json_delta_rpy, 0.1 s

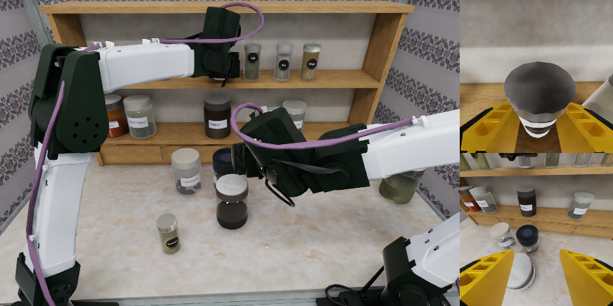R 239 -67 212, 92 15 -35, 15 -99 -3, 66. L 507 7 320, 96 -4 -29, -5 -100 -1, 42. Camera -229 12 530, 82 -3 -57, -4 -100 0

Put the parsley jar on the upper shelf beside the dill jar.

{"right": {"position": {"x": -16.7, "y": 20.5, "z": -11.4}, "rotation": {"roll": 0.2, "pitch": -0.1, "yaw": 3.1}}, "left": {"position": {"x": -0.1, "y": -0.1, "z": 2.0}, "rotation": {"roll": -0.2, "pitch": -0.2, "yaw": 0.0}, "grip": 0.00}}
